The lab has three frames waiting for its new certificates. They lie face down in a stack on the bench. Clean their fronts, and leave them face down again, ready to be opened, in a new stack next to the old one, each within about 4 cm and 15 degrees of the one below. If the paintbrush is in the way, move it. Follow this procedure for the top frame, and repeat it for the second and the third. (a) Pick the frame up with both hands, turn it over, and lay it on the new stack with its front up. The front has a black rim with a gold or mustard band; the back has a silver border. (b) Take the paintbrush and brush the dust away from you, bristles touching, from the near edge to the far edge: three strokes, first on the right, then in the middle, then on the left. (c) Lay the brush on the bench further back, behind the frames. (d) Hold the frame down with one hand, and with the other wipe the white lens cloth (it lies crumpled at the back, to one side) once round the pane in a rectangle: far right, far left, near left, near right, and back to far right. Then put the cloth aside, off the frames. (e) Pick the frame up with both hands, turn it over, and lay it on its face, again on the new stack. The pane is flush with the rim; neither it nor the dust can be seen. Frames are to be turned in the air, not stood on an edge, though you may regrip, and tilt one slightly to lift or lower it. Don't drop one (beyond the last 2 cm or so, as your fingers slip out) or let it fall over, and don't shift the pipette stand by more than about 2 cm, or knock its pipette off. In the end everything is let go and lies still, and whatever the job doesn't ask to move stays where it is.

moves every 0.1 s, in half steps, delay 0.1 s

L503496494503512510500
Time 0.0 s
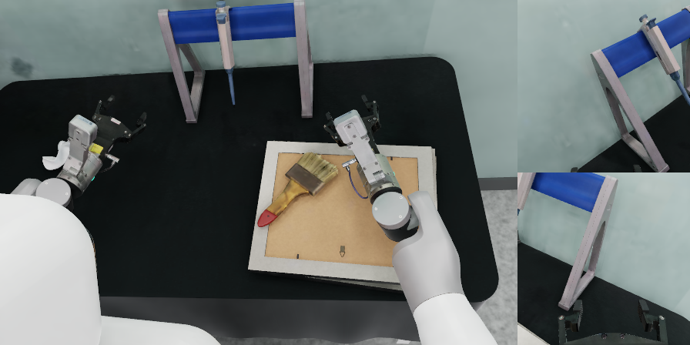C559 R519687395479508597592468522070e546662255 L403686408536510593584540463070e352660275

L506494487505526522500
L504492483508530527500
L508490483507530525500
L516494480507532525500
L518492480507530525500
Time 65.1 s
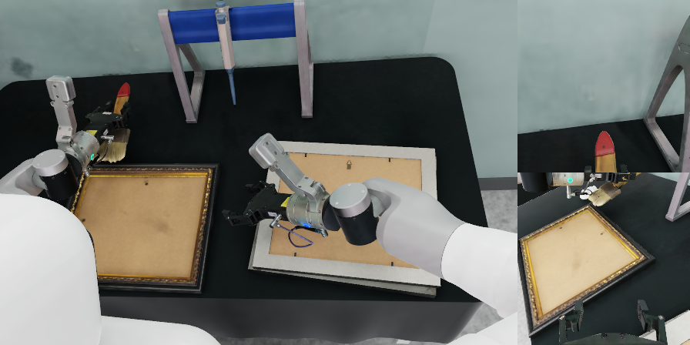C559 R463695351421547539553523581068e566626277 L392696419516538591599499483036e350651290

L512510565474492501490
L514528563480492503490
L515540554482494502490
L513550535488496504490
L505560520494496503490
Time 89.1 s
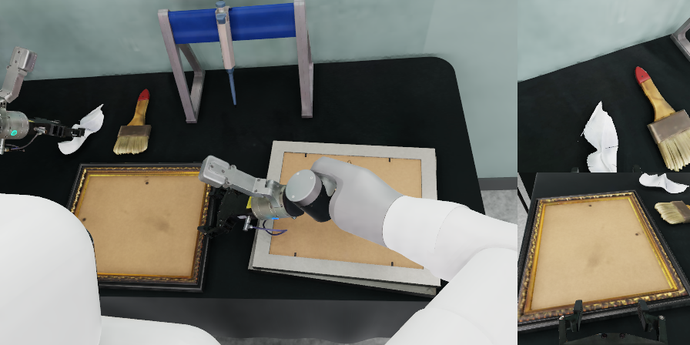C559 R445706351417553520524500597069e552633292 L359705412523582553592500461068e341630300

hold
hold
hold
hold
R500490500505492495500 L498492500505514507500
R500478498513484490500 L500484498510528515500
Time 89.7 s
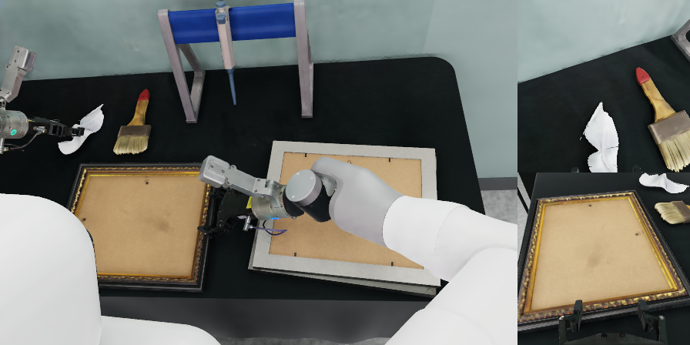C559 R445706351418553520523499597069e552632292 L359704412523582553591501460068e340629300

R498474500517480490500 L499480496511534519500
R500478498515480490500 L501482494511534519500
R500480498515480488500 L501484492511534519500
R496480497515478488500 L503486490508534517500
R493482495515478490500 L502486488508534517500
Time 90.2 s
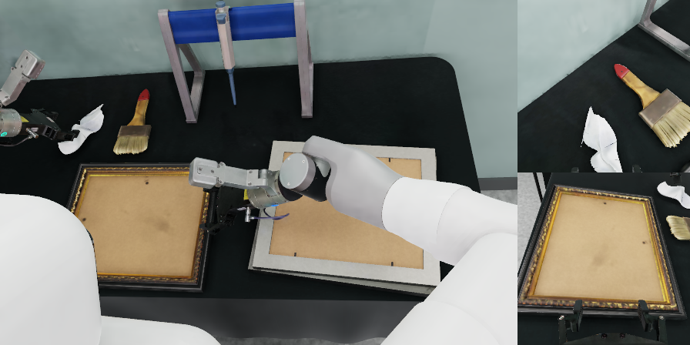C559 R446700351420559513505485599069e553627295 L359700411526580554574519436068e337625299

R495486495517480490500 L502486486508534517500
R495488493517480490500 L502488482508536517500
R495488493515478490500 L504490481509536519500
R495492493515478490500 L503492477509534519500
R495494495515480490500 L505492475508536517500
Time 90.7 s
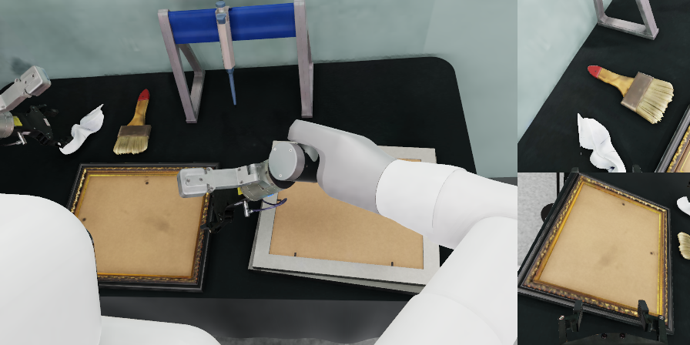C559 R445697349424565507485472595069e551622299 L360697407529580552547535419068e334621297

R495496493515480488500 L502494471506536517500
R493494491515480490500 L502494471506534517500
R493496489515478490500 L506494469506534515500
R494498489515478488500 L506496467506536515500
R495498491515480490500 L503498463506536517500
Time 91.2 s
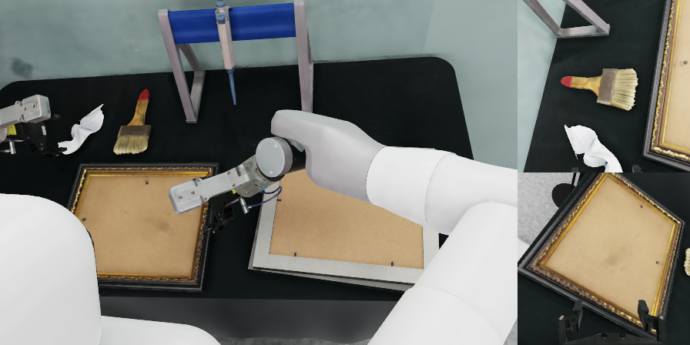C559 R444696348430571503465462586069e549618302 L361695400533582547513545412068e331618293

R495500491515480490500 L503500461506536517500
R494504489515478488500 L505500459506536517500
R493502489515478490500 L505500459504536518500
R494502489515478490500e491496507 L506502457504536516500
R496506488515478488500 L506502455504536516500
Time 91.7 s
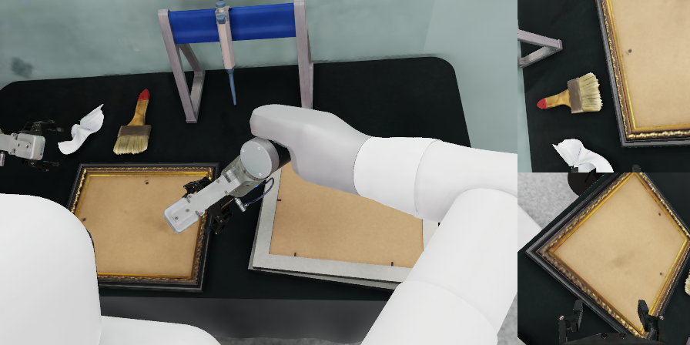C559 R444696346437578501446456572069e546614304 L362694390535585541477550416068e328614289

R491504489515480490500 L504504453504536516500
R493504489515480490500 L506504453506536513500
R494506489515478490500 L505506449506536513500
R495508491515478490500 L505508447504536516500
R495508491515478490500 L505510445502536516500
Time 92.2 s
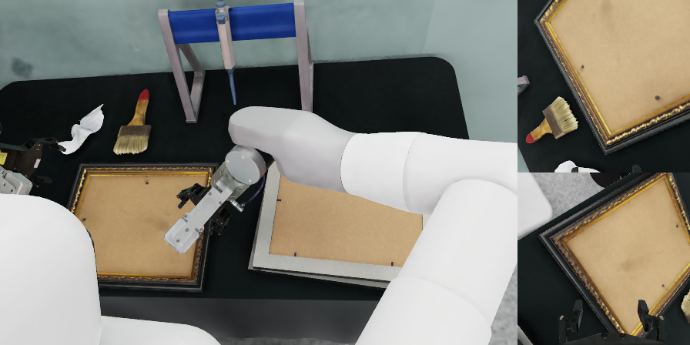C559 R443697344444583502431453554069e543612307 L363695379535587534445548432068e325611283

R496508488515480488500 L507510445502536514500
R496510488515480488500 L505512443504538512500
R495510491515478490500 L505512443504538512500
R497510490515478490500 L504514441502536512500
R497510490515480488500 L507514443502536512500
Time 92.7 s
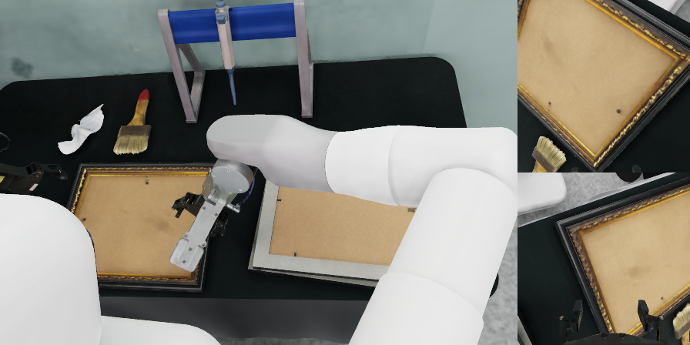C559 R442699342452588504418454534069e540610309 L364697365534590526420542457068e323608278

R495512491513478488500 L505516445502538512500
R495512493515478488500 L505516445501538510500
R499514496515480490500 L503518449503538508500
R499512494513482490500 L502518455503534506500
R497510494507488493500 L502514467501522504500
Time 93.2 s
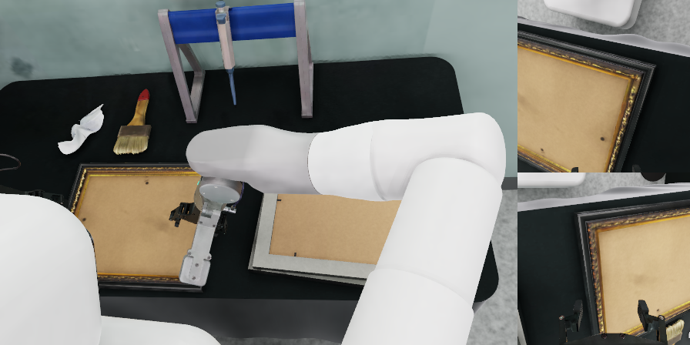C559 R442702341460591508410459512069e535607312 L365700353533593518407536488068e322606274

R497508494507488495500 L503512473501520504500
R500510498509488493500 L503514475501522504500
R499508494507488493500 L501514476501520504500
R497506494505490495500 L502510482500516502500
R500508498505490495500 L502512484500518502500
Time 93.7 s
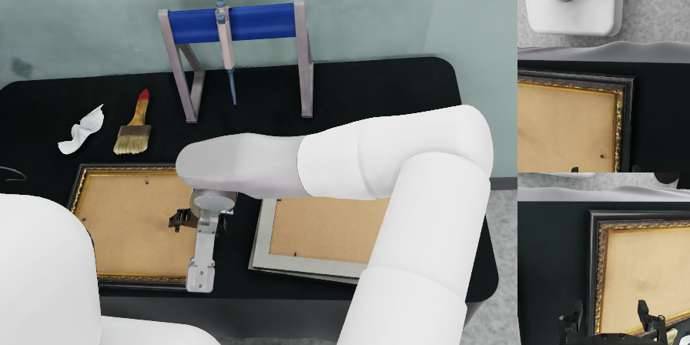C559 R442704341464593511407464501069e533606313 L365703348533593514406533506068e321606273

R500510498507488495500 L500516488500522502500
R500510498509488493500 L500518488500522500500
R499508496507490495500 L501514490502518500500
R498504496504494498500e498508500 L499508492500508500500
R500504498 L499504496
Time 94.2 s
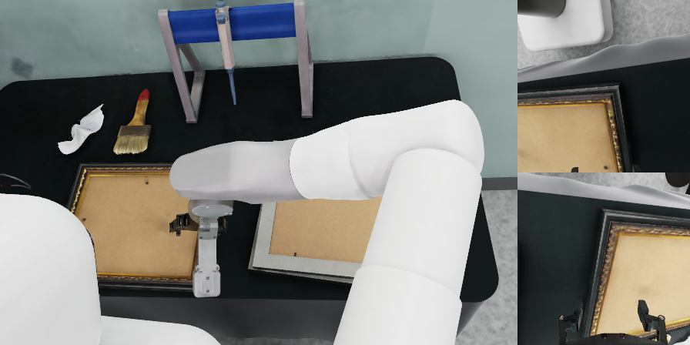C559 R442705341467593514406468490069e531605314 L366705346535593510408532522068e322607274

R499502496 L500504498
L502504498
L501502496
hold
hold
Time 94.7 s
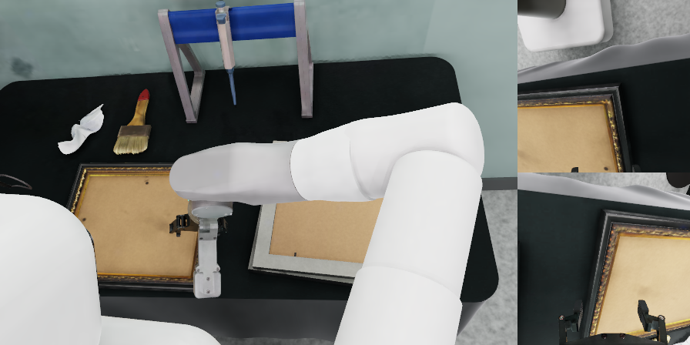C559 R442706340467593514406468490069e530606314 L366706346535593510408532522068e322607274

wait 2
R496506501495502495500 L500506502497500506500
R492510503491502491500 L499510506493500511500
R487510506491502491500 L504510512493500511500
R489510507491504489500 L502508516493500511500
R491508505493502491500 L504506514495500509500
R493510505497502494500 L504506512499500506500
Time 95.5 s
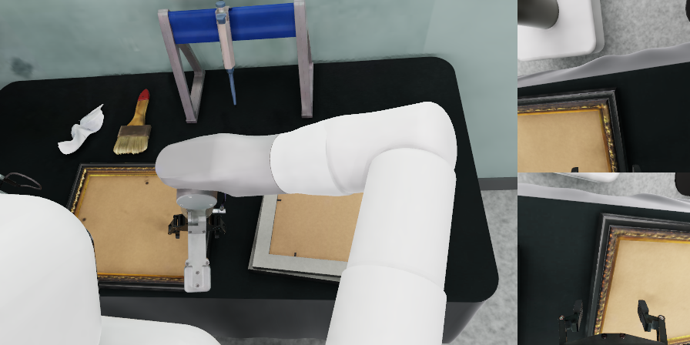C559 R440708341475597507403476494069e524608316 L365709346526597503405525520068e323610279

R496514502498502496500 L501510508499500506500
R498516500495502495500 L501512506497500504500
R500516500495502495500 L501514504497500504500
R498516500495502495500 L500514502497500506500
R500516500495502495500 L500514502497500506500
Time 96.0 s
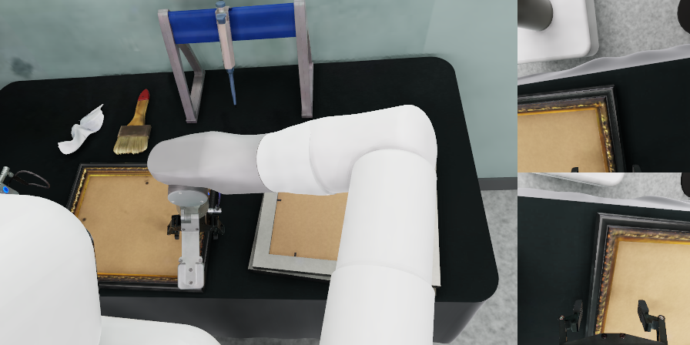C559 R439711341479598504402479496069e520609316 L365712347521598501404520519068e325612282

R498516500495502495500 L501514504
R500518500495502495500e490524499 L501516504497500504500
R500518500495500495500e490526499 L500516502497500506500e509498521
R496514501 L502514502497500504500e509494521
R496512501 L497508506
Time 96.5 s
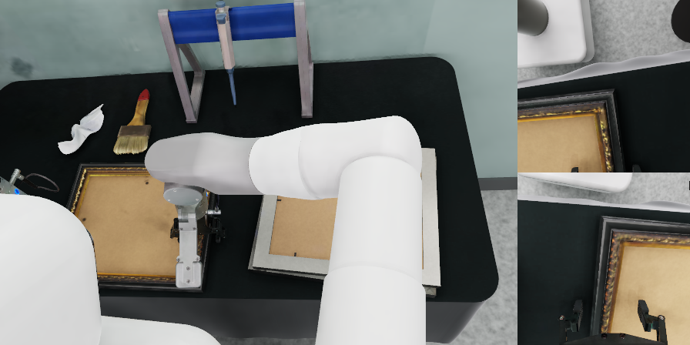C559 R440715341484599500401484498069e517613317 L365716346516599497403517518068e326614286

R498510500 L499508508
R498512500 L501510506
R498512502 L501512504
R500512500 L498512502
R500512500e501522496 L498514500
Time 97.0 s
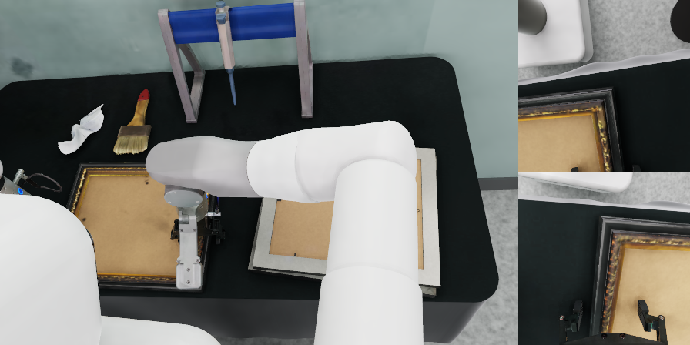C559 R439717341484599500401484498069e516615316 L365718348516599497403516518069e327614288

R500500500 L500500500
R500500500500500500500 L500500500500500500500
L500500500
hold
R500504500 L498502500
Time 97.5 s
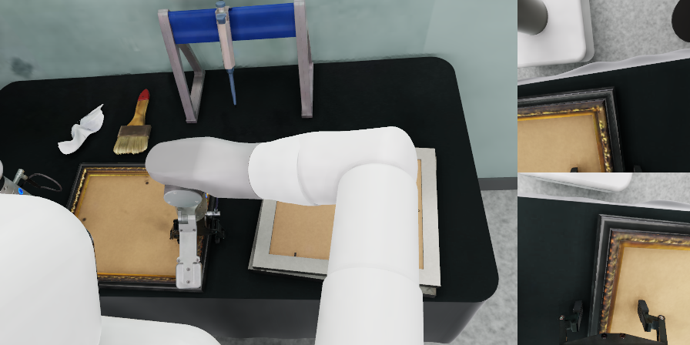C559 R439717342484599500401484497069e516617316 L366718348517599497403517518070e327614288

R500508500 L498506500
R502506500 L498506500
R502506500 L498504500
R502506500 L498504500
R502506500 L498504500
R502506498 L498504500
R504506498 L498504500
R504506498 L498504500
R502506498 L498504500
R505496495499502506500 L496496501499502496500
R507486493498502512500 L496486501499502490500
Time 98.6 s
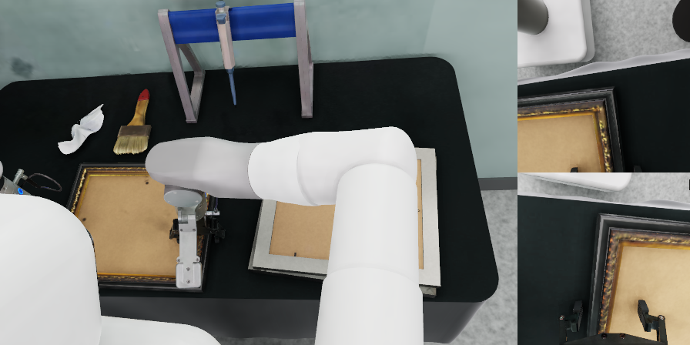C559 R439718342482598501402482497069e516617316 L366718348518598497403518518070e327614288

R492490497497502508500 L510490501499500492500
R470498504 L525498503
R462500503 L534500502
R470498502 L532496500
R476482499515498510500 L528482500514502486500
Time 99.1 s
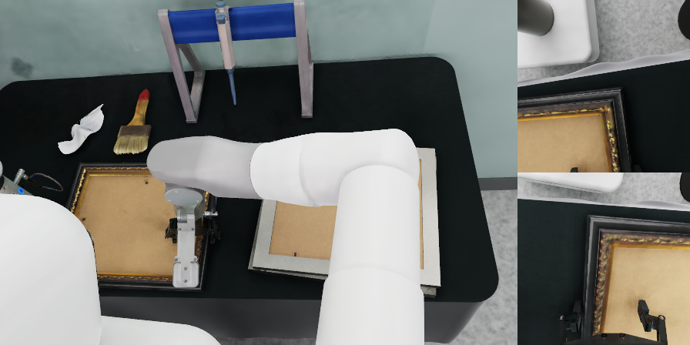C559 R436717342479598500402479498070e518618316 L367717347519598496404520518070e327613286

R479466495529496520500e553500489 L530468498525506473500
R478456485532492526500e565500486 L527460490528506468500
R474456483530492528500 L525460491530506468500
R475460481530490526500 L527462488528510466500
R479462481532488526500 L528466486526512466500
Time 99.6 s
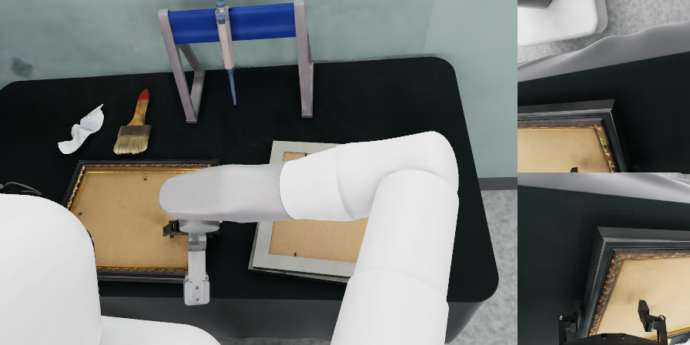C559 R436712342467591524406469489071e528618313 L367711348536592518409530527070e322607274

R480462482532486526500 L528468486528512468500
R481464480531486524500 L528470484528514470500
R481468480533484522500 L528474482528516470500
R479472477533482522500 L526476484528518470500
R479476477529482524500 L524482485526518470500
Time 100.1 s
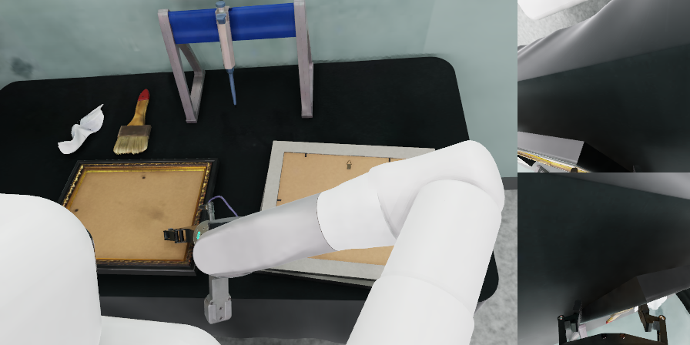C559 R437706342451574546413461470071e539618308 L366705346557574536420539545070e320602266

R479480477528482527500 L524486487524518471500
R483480480517490534500 L527488488511510464500
R483480480505496540500 L527486490498504456500
R487476490495502541500 L527488492488500457500
R487476492489504542500 L526488495481498462500
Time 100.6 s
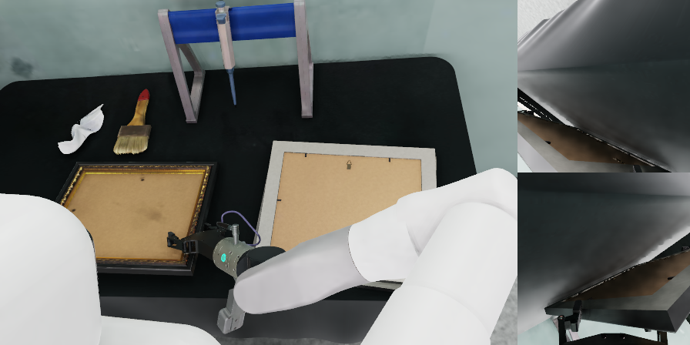C559 R438703339433552553426446459071e546624302 L365702345575551542434554552070e321605268

R486474498485508538500 L526486497478496467500
R486476498480510535500 L526486501476494469500
R486474500478512533500 L527486503472490471500
R486474500476512529500 L527486503470490474500
R484476502475512527500 L527486505471490476500
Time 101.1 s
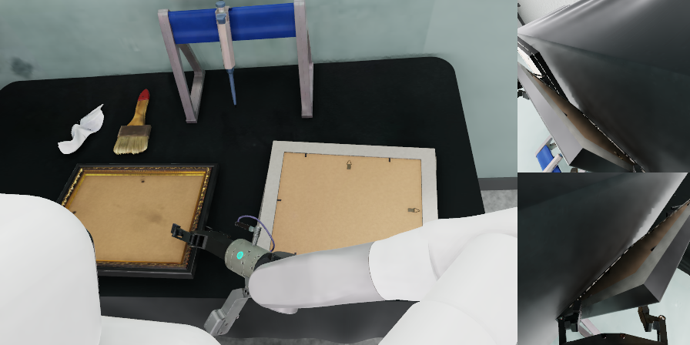C559 R439701340427542554441422480071e552630294 L364700346581542541444578530070e321608272

R484474502475512525500e509522477 L525484509471488478500
R484476500473512524500 L526484511469488480500
R484478500471514524500 L524484511469488482500
R482478500471514522500 L522486513470486486500
R493486507470516516500 L512490517468484490500
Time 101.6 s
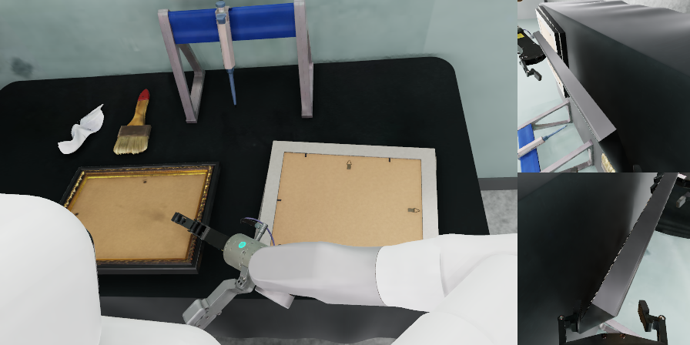C559 R438699341427542554456411511070e554634289 L366699347581542540455589497070e322608273

R495490509475514511500 L507490511475486493500
R493490507483512510500 L511490509483490494500
R492488501494508513460 L516486502493492489460
R491486495502506516460 L520484499502494486460
R499484494507508521460 L525484493503492479460
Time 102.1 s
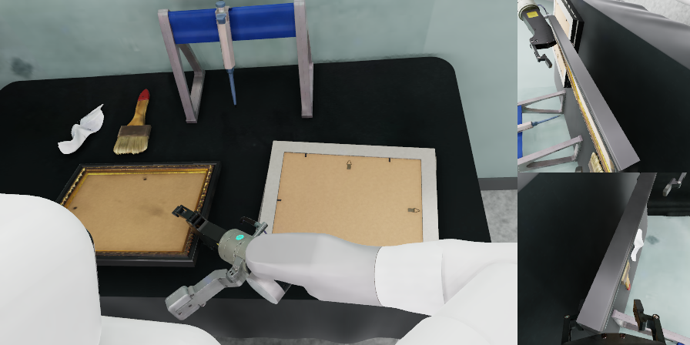C559 R437697343428542555468409528049e555637287 L368697349580543542464590478049e321608272

R507484493507510525460 L527484490503492473460
R513482488510508527471 L529484488504494471471
R516484486509506523478 L529488488505496473479
R514488486506504517481 L523490491503496479481
R511490491506502511483 L520492495504498487483
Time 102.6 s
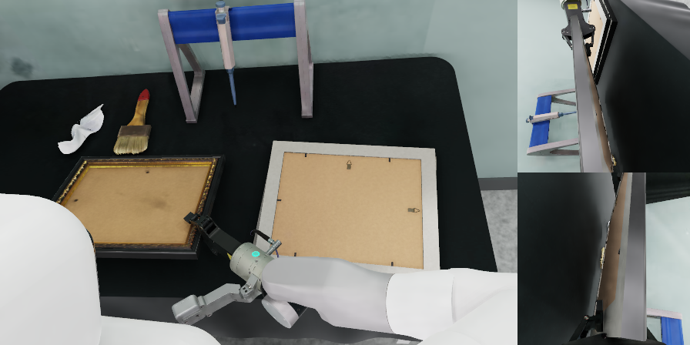C559 R441694341426523563489403523018e557641280 L372694346584524549485597479018e322610273

R509488495505500507483 L516490496505498491484
R510488497505500505484 L516490496503500494484
R510488497505502505490 L516490496503500494490
R510488497505502505490 L514490498505498493490
R510490497505502505490 L514490498505498493490
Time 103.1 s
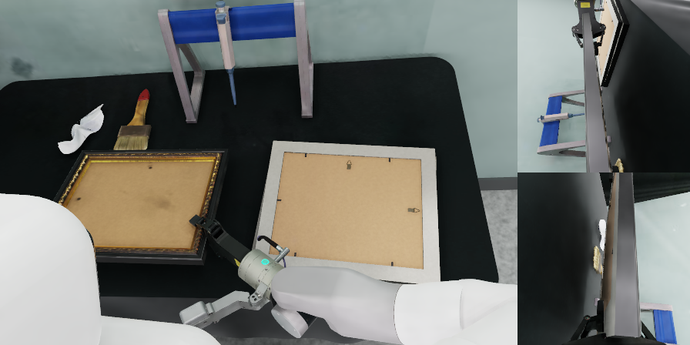C559 R444692339426517565495402520016e559641277 L375692345584517551491598482016e322611274

R506492497 L508492499
R502496500 L504496501
R500496502 L502496502
R500496502 L502496502
R500496502 L502496502
R500496502 L502496504
R500496502 L502496502
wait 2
R517478504490496501490 L518482496490498497490
R533460506480492503490 L535466491479496495490
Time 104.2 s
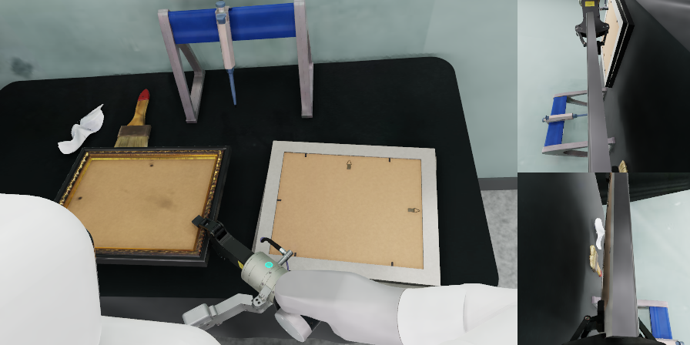C559 R446691339426516565497402520015e560639275 L377691344584515552494598481015e322610273

R548438510474492503490 L549448490473496491490
R554430509470492504490 L555440487468496490490
R558424509470490504490 L559434486466496490490
R560422510468490502490 L561432486466498490490
R560422508468490500490 L560432484467500492490
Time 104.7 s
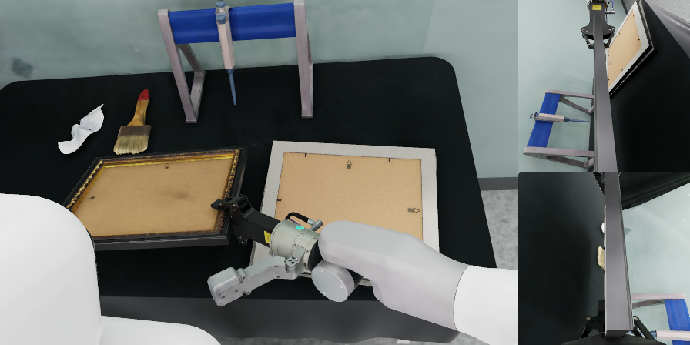C559 R458677340420530552498412547014e571623268 L390680341583525550502588453014e320600264

R559422506467490498490 L558432484467502492490
R557426503468492500490 L556432485466504490490
R555428501468494500490 L554434485468506490490
R552436497468496502490 L551436485468508490490
R550438496468498504490 L549436486468510490490
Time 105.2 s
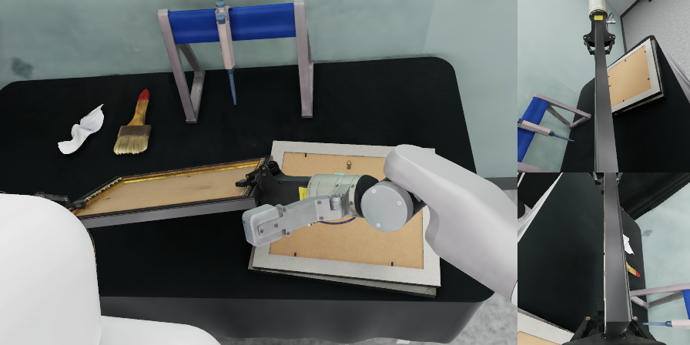C559 R472660338416544533493432573014e576610258 L404665337586533538507567426014e320594257

R545444490467498506490 L543440486468512490490
R541446489467500508490 L539442487468514488490
R539454487467502510490 L535446489470514488490
R536456485467502512490 L533448492470514488490
R530460486468502514490 L528452494470514488490
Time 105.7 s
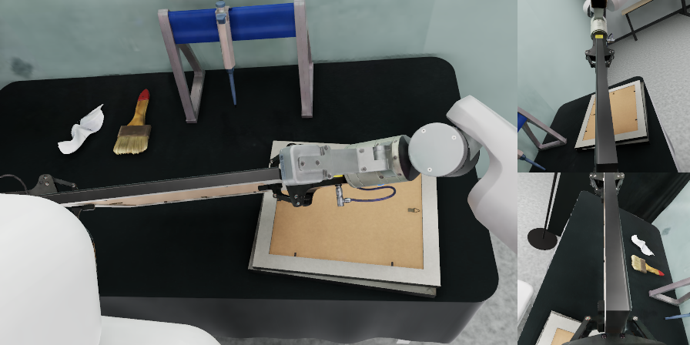C559 R482647334413545517497459591014e577606254 L414651333593533518504540409014e320595258

R528464486468504516490 L526454497470514486490
R524468487468504518490 L522458497470512486490
R521472489470504520490 L518460500470512486490
R517476494471504522490 L513464504470510486490
R515482494469504524490 L513468504470508486490
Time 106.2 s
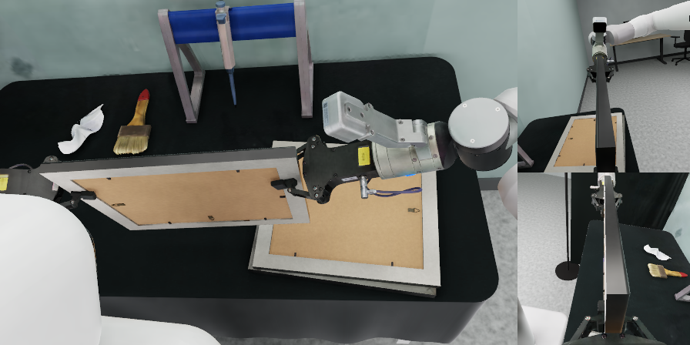C559 R487639330406534507503487599014e577605252 L420640332597523500498512401014e320601265

R510488499469504524490 L509472507470506486490
R506492503471504526490 L505474509470504486490
R503494508471504528490 L502478512472502486490
R501496510471504528490 L500480514472500486490
R498500514473506528490 L496486517472498486490
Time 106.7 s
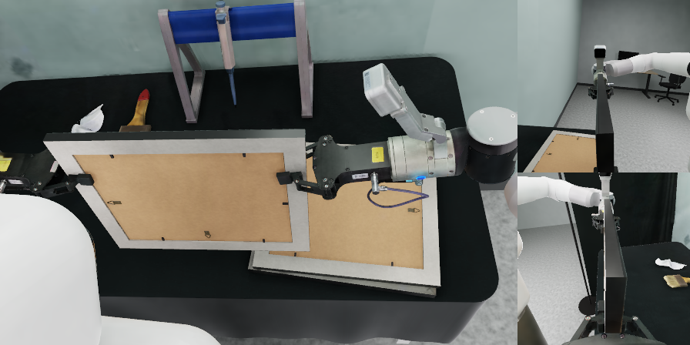C559 R489635330401513504506515599014e577607254 L422634335599510493495485401014e321605272

R494504517473506528490 L492492519472496484490
R491508521471506528490 L489498522470494486490
R489510524471506528490 L489502524470494486490
R485518526471508528490e491536521 L485506526472492486490
R483522526471510528490e491540521 L481512527472490486490
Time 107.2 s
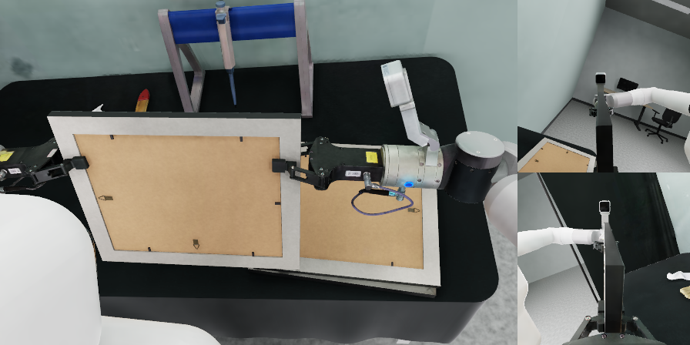C559 R487636335401490510505539592014e576612260 L420632340600496498496461408014e322608275

R478526529471510528490 L478518529470488486490
R474532532471510526490 L474524532470488486490
R468542534469510524490 L468534534470486486490
R466548535469510522490 L466540537470486486490
R462554533470512518490 L464548535470486488490
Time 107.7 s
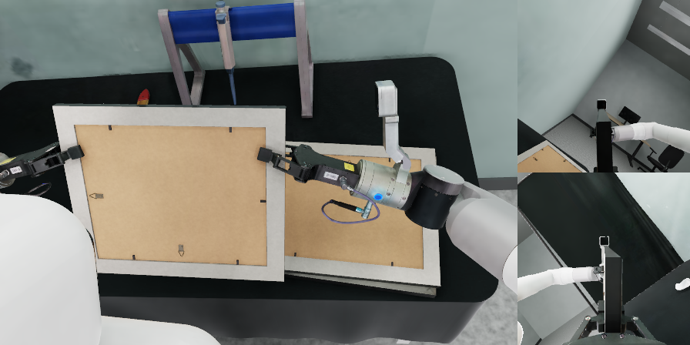C559 R481642344407472524502562579014e572621266 L413638349598484512500438421014e323610276

R462556531472512516490 L462554533472486489490
R469546522479508513490 L471544524481490492490e504526501
R468546520481508509490 L471546522483490494490e504526499
R465550525479510507490 L467552524481486494490
R463556525476512505490 L463558525479486497490
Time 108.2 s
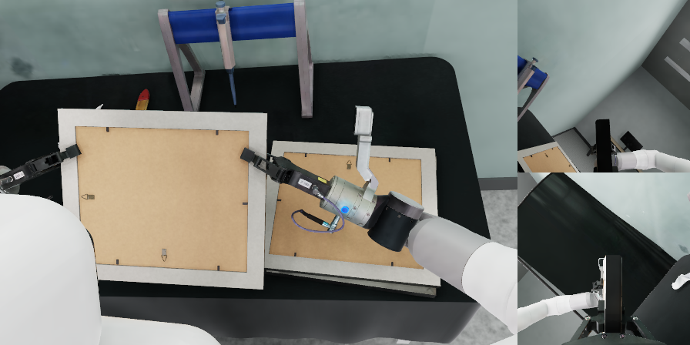C559 R473654351414468539501577564014e567630271 L405649356595481526502424435014e324615278

R463558525478514501490e478538505 L465560525480486501490
R461558523479514497490e480536501 L465562525482484504490
R463556523479514497490 L465562523482484504490
R473534512488508498484 L477540513488490504490
R473534510487508496483 L477542513491492505490
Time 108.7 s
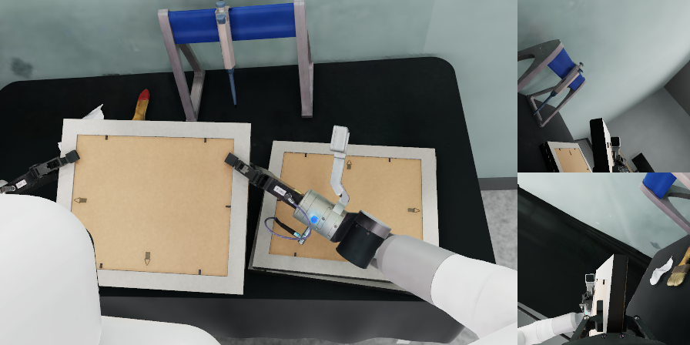C559 R464668358419478554509587549018e562638273 L396663363590487541511414449017e325618278

R468546518485512492483 L470554518487488508490
R460554519483514492482 L464568521485484510490
R473530512490508497481 L481542509491492505490
R475530511489508495480 L481542507491494505490
R468544518487510490480 L474556514487490508490
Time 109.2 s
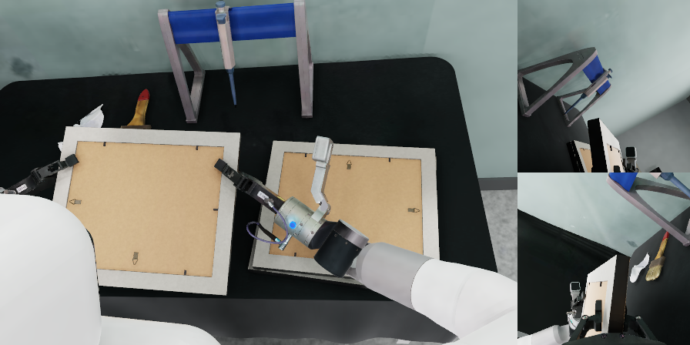C559 R458678362424490564519591537021e558642276 L388674368586496551521411459019e325620278

R464544515487510492479 L472560514487490510490e505520495
R464544517487510492478 L474562514487490512480e506524497
R462550519486510488477 L472566514487490512479
R465532511491506491476 L477550511491494507479
R463530511491506493475e471524510 L477548513491494507478
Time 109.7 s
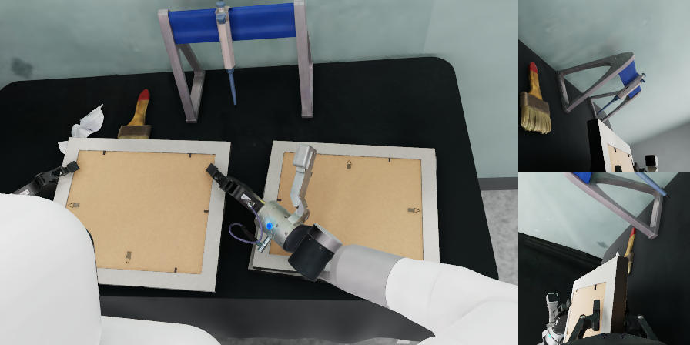C559 R451691367431507572532592522025e552647279 L380688373580509559532410471023e326624278

R458542516489508491475e461528513 L474558516489492509490
R467526508493504495474 L485540508493494507490
R467522506493502495490 L487538510493496505490
R461536511491504493490 L481550512489496506490
R453542512489504491490 L476560517489494507490
